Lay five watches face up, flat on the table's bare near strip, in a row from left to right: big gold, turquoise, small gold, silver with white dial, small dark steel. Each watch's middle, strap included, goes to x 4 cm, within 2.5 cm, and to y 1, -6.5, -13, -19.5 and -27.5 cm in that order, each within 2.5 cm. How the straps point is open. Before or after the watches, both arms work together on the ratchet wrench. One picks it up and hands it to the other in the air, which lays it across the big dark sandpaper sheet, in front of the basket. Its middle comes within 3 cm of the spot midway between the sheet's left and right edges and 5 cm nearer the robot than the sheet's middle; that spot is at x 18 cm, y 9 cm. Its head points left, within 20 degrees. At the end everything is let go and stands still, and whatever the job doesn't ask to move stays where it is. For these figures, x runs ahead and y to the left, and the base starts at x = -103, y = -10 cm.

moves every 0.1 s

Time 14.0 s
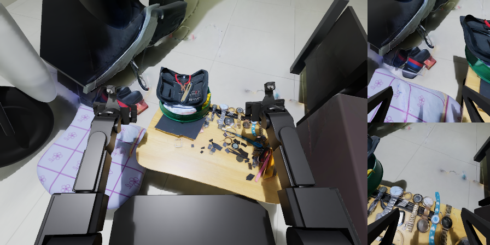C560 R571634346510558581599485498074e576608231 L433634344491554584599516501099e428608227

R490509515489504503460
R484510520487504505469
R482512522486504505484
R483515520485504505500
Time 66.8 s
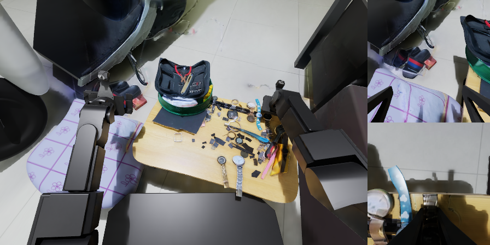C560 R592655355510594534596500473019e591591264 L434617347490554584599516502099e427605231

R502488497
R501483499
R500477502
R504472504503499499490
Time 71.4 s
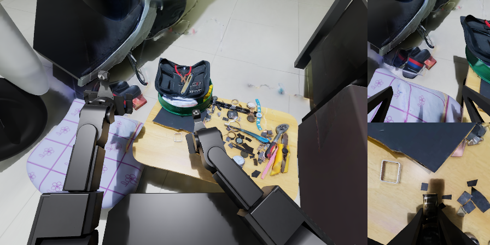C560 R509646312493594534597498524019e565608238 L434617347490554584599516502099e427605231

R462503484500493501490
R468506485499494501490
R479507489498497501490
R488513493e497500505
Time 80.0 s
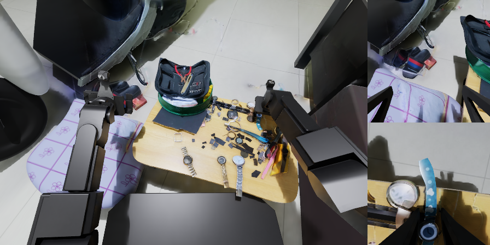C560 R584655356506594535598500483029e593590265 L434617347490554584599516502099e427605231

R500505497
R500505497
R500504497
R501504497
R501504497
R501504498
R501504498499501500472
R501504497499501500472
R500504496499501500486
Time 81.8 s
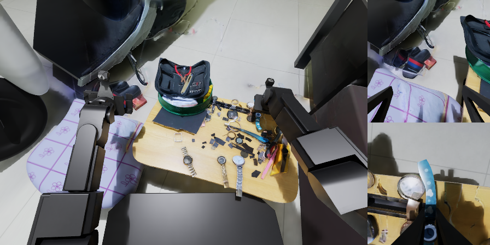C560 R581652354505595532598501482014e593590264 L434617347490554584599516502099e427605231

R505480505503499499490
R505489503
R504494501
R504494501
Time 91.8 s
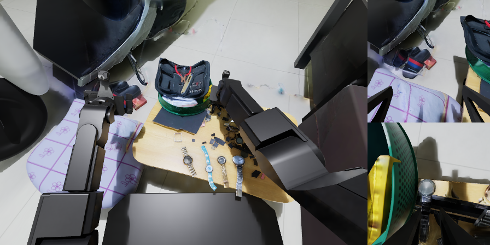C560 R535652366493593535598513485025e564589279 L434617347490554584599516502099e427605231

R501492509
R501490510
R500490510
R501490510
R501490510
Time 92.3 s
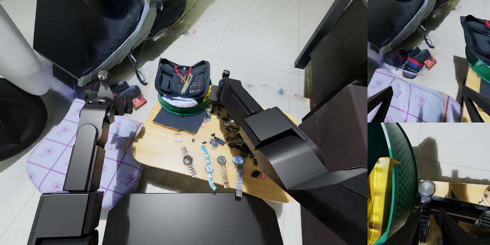C560 R535652367493593535598513485025e564589280 L434617347490554584599516502099e427605231

R501492508
R500497504
hold
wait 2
R498503499500504498500
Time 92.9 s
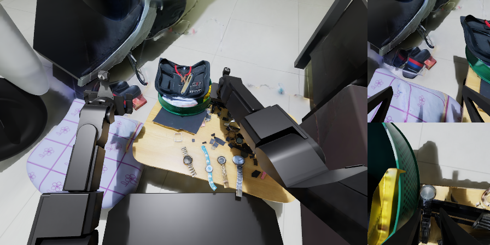C560 R535650369493593536598514485025e564588281 L434617347490554584599516502099e427605231

R496505499500508497500
R492504498499505498500
R495505500
R502506502
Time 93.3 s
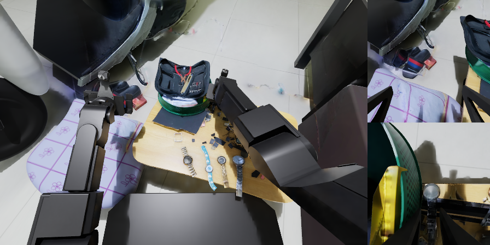C560 R533652369497593537597512478025e560588281 L434617347490554584599516502099e427605231

R501506500
R499506499
R499505500
R501504500
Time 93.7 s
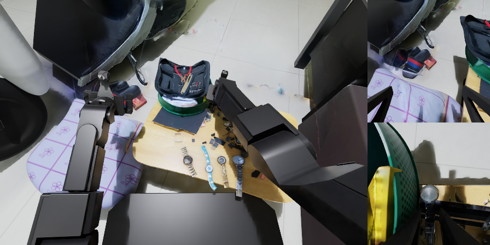C560 R534654369498593536597511478025e560588282 L434617347490554584599516502099e427605231

R500502500
hold
hold
hold
R500502501
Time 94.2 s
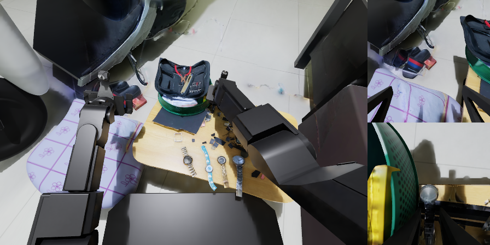C560 R534654369498593536597511478025e560587282 L434617347490554584599516502099e427605231

R500505501
R500507500
R499508498
R498506498
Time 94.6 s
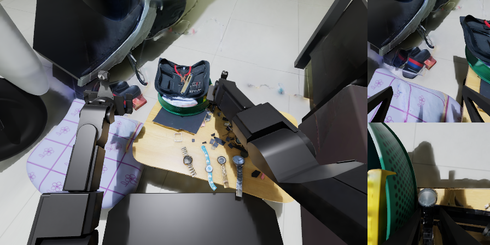C560 R534655370499593537597510478025e559587283 L434617347490554584599516502099e427605231

R498505497
R498505496
R498505496
R498505496
R498505496
R498505496
R498505496
R498505495
R498505493
R498504495500499501475
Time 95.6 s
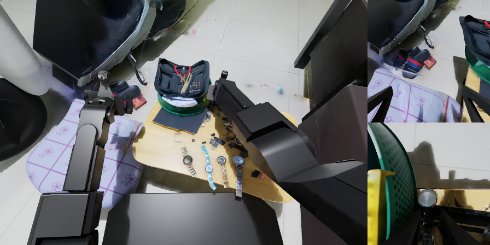C560 R534655370499593537597510478025e559587283 L434617347490554584599516502099e427605231

R498504495500499500475
R500505494499500500487
R500505495499500500487
R500505495500500500487
R500501496
R500497497
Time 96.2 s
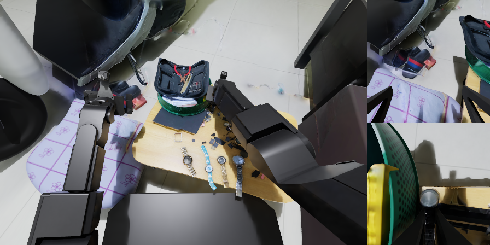C560 R533655369497593537597512478014e559587282 L434617347490554584599516502099e427605231

R504490499
R506483501
R506478503
R510476504502499498490
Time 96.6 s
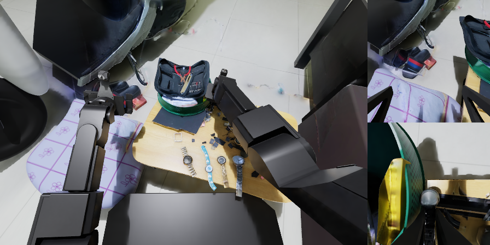C560 R531650367495594534597513477014e560589281 L434617347490554584599516502099e427605231

R509484504502499498490
R508493504503500498490
R507499501
R507500500
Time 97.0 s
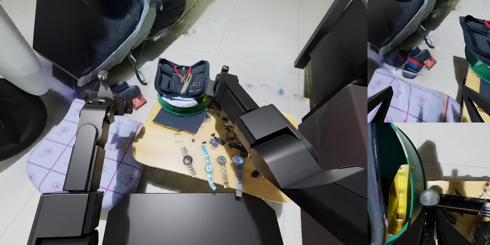C560 R532647368495593536597513478014e561589281 L434617347490554584599516502099e427605231

R507500501
R507499502
R506500501
R504500501
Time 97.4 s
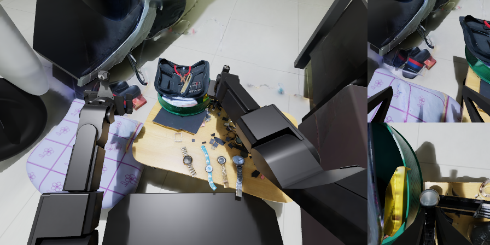C560 R533647368497593536597512478014e562589280 L434617347490554584599516502099e427605231

hold
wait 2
R504500488500494500490
R508500476500489500490
R514502467501487499490
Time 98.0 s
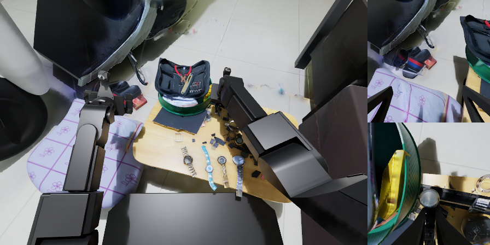C560 R535646364494593536598512486014e566591276 L434617347490554584599516502099e427605231

R513500465501485499490
R506495477502488500490
R506493479503488500490
R505494473502485500490
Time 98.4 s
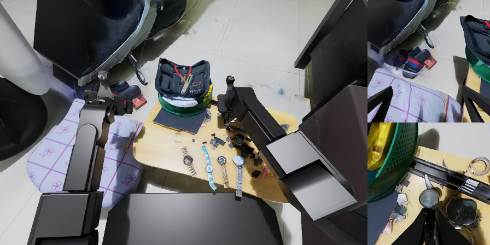C560 R540647352489593535599509505014e578596265 L434617347490554584599516502099e427605231

R507497474501489500490
R509501472500489500490
R505497471500485501490
R508497476500489500490
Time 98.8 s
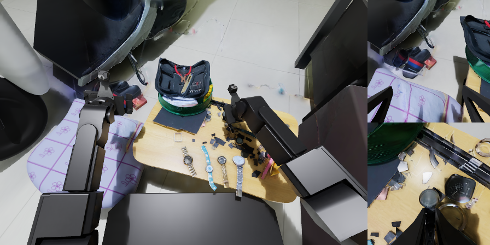C560 R543646341483593533596509525014e588596256 L434617347490554584599516502099e427605231

R510499474500489500490
R506497469501485501490
R508498473501489500490
R510500473500489499490
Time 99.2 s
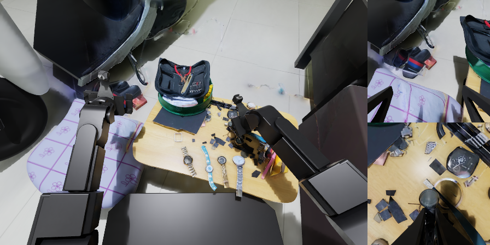C560 R548646328479593530590507542014e600594247 L434617347490554584599516502099e427605231

R506497471500485500490
R507498475500489500490
R510500474500489500490e518493482
R506499470500486500490
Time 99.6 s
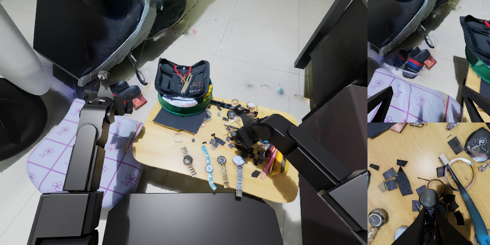C560 R550646316474593525580506560014e608590241 L434617347490554584599516502099e427605231

R508499474500490500490
R512498475500489500490
R509496472501486500490
R509499475500490500490
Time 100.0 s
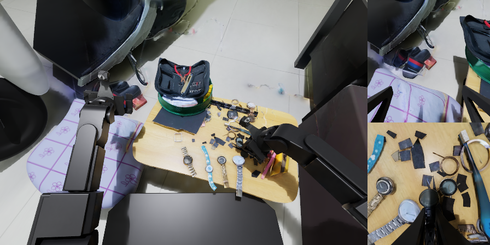C560 R555645306471593521568505573014e616584235 L434617347490554584599516502099e427605231

R508501472499489500490
R507499469500486500490
R509499473500489499490
R510500472500489499490
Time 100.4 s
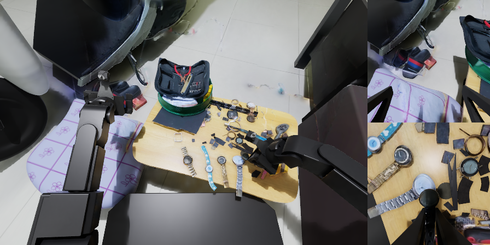C560 R558645294467593516555505584014e623578231 L434617347490554584599516502099e427605231

R508499470501485500490
R509500473499488499490
R510502475499489498490
R507502476501488500490
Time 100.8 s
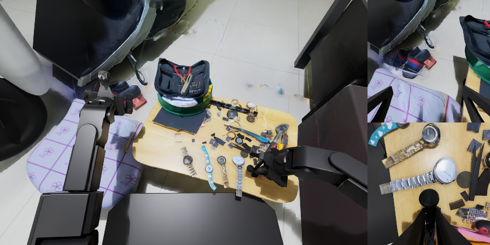C560 R561645284466593510538504592014e628572229 L434617347490554584599516502099e427605231

R508503475499490499490
R506510486499495499490
R500513497
R501516498
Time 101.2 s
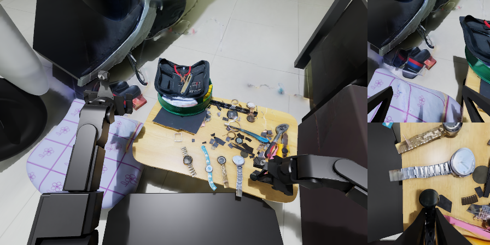C560 R563648279466594509530502595014e630569228 L434617347490554584599516502099e427605231

R503517497
R499515497
R498512497498500500490
R499511498
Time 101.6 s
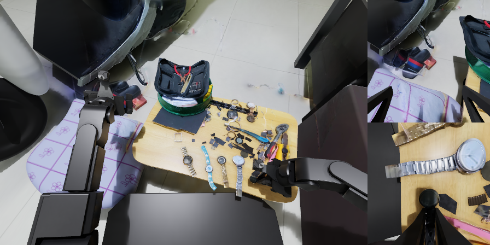C560 R563652278466594507530503595014e629570228 L434617347490554584599516502099e427605231

R499511501
R499511503
R499511503
R499507503
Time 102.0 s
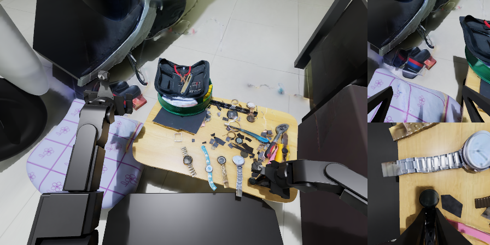C560 R564655277467594507530504595014e628572228 L434617347490554584599516502099e427605231

R499504503
R498503504500501500514
R498503504500501500514
R497503504500501501513
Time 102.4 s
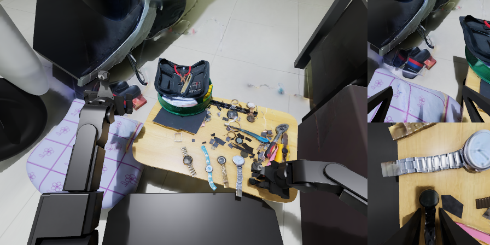C560 R564655277467594507530504595024e628572228 L434617347490554584599516502099e427605231

R498503504
R500502504
R500501504
R500501504
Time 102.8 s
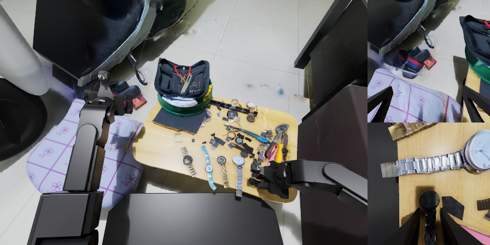C560 R563655277466594506530504595027e627572228 L434617347490554584599516502099e427605231

R500501503
R500501503
R500501503
R500501503
R500501503
R500501503
R500501503
R500501503
R500488503
R500476503
R503470508503506501500
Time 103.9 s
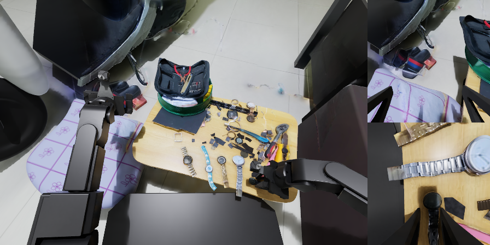C560 R562652278466594506533505594027e628572227 L434617347490554584599516502099e427605231

R508471514505513500500
R513483510504516500500
R508493506502516502500
R510496507502517501500
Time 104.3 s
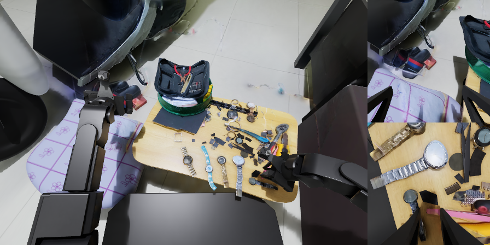C560 R568646285470593520555500584027e629570223 L434617347490554584599516502099e427605231

R510496511503517501500
R506496509503517502500
R504497509503517502500
R504496509502517502500
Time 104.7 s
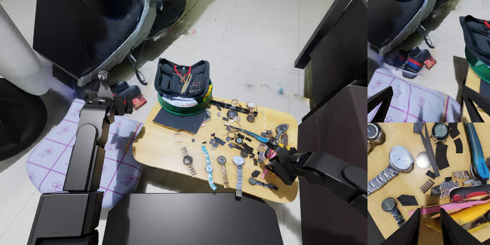C560 R572645291476592531573496568027e628572219 L434617347490554584599516502099e427605231

R505496509502517502500
R505495510503517502500
R506496510503517502500
R506496510503517502500
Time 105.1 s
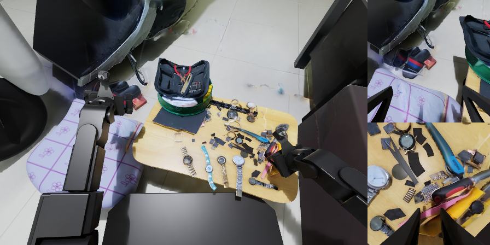C560 R577644298486590541590495543027e623578215 L434617347490554584599516502099e427605231

R506496510503517502500
R506497510503517502500
R508497511504518501500
R508497512504518501500
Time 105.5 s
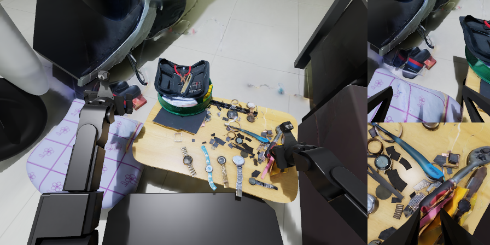C560 R580643303495588547598495521027e617583213 L434617347490554584599516502099e427605231

R508497512503517501500
R509496514503518501500
R512494519504518500500e476520503
R512494520505518500500
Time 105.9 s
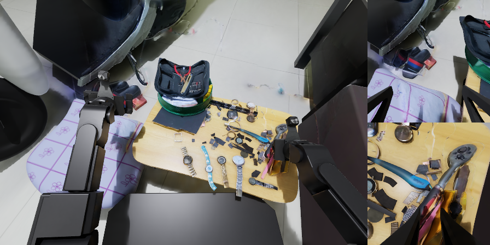C560 R583643307507586550600494495027e609591213 L434617347490554584599516502099e427605231

R512496518504519501500
R512497516503518501500
R512496518504518501500
R512496518504519501500
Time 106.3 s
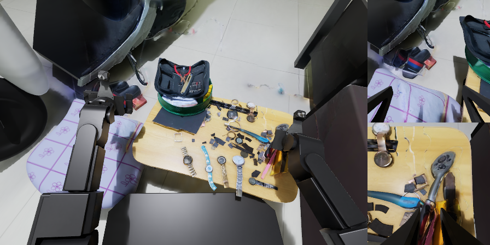C560 R588642314520584550595497468027e599597217 L434617347490554584599516502099e427605231

R512497517504519501500
R512498517504518501500
R512499516503518500500
R508500510502511500500
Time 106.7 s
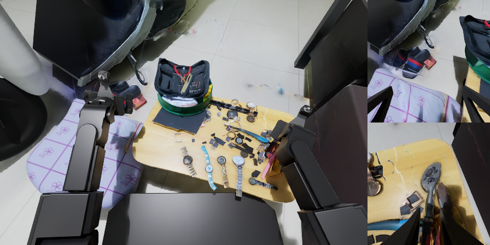C560 R592641320533582547582499443027e590602224 L434617347490554584599516502099e427605231

R503505506501503501500
R506510499
R505513498500502500500
R503510499
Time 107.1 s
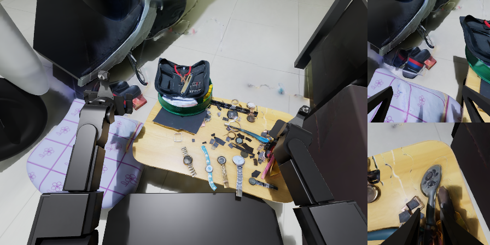C560 R593644321535581547581499441027e588603226 L434617347490554584599516502099e427605231

R501510498
R503508499500502500500
R504508499
R502507500
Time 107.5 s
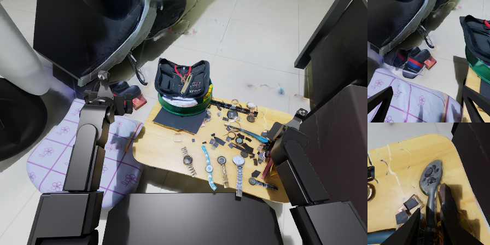C560 R593647321536581546580499440027e586604225 L434617347490554584599516502099e427605231

R503503501
R503500502
R502498502
R502498502
R502498502
R502498502
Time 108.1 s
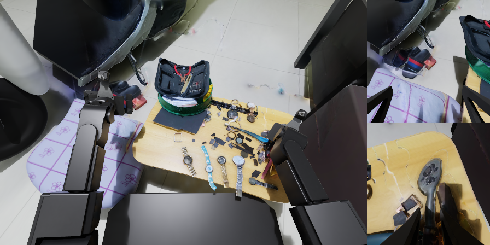C560 R593648321536581546580499440027e586604226 L434617347490554584599516502099e427605231

R502498502
R501499501
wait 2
R499502500500501501500
R498504500
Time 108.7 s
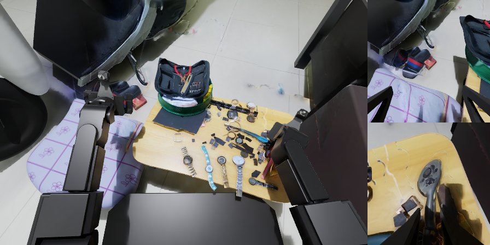C560 R593648321535581546579500439027e586604226 L434617347490554584599516502099e427605231

R498507500
R499510499
R500510498
R500508498
